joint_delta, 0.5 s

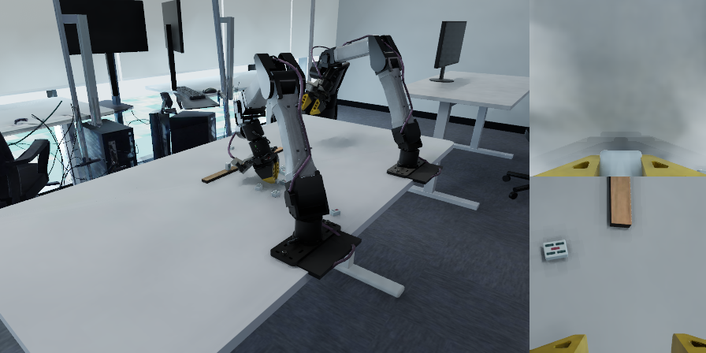R joints -13 118 104 -72 -41 -109, 422 -303 146, 20 62 -76, 96 2 27, 38. L joints -28 123 87 -69 17 -47, 270 107 19, -36 -14 -92, 35 -94 0, 15. Camera -396 932 476, 60 -70 -39, -76 -65 0

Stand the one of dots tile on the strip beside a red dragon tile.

R500500500500500500501 L432410489551403519494
